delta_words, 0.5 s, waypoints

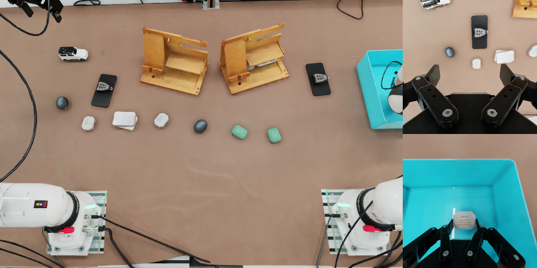R 772 1009 470, 36 93 -2, -3 -1 -100, 60. L -487 626 585, -6 100 -4, 97 5 -22, 88. Camera 1045, -3 95 32, 100 3 0

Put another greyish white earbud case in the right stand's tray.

R left 105 up 151 away 16 tipaway 1 ccw 20 close 40
